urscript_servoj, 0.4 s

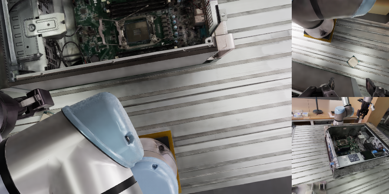R joints 107 -128 136 -96 -90 4, 172 192 200, 0 0 -100, -24 97 0, 72. Camera 147 -27 748, 3 -1 -100, -17 -99 0
servoj([1.8737, -2.2267, 2.3678, -1.6813, -1.5737, 0.0658])
rq_move(44)

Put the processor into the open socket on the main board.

servoj([1.9408, -2.2250, 2.3795, -1.6999, -1.5649, 0.1149])
rq_move(45)
